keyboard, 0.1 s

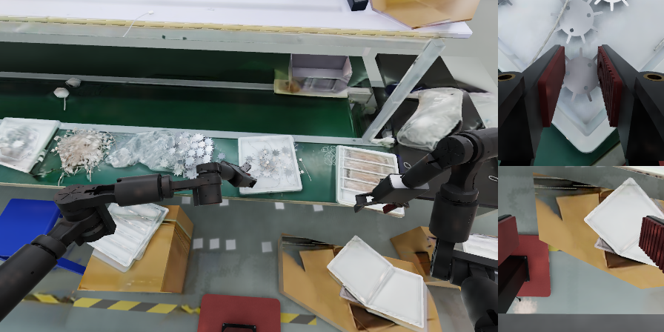R 405 726 252, 0 100 0, 100 0 -4, 86. L 10 825 421, 33 87 36, 74 0 -68, 25. Camera 862, 0 86 50, 100 0 0

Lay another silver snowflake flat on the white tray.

L> r1 z15
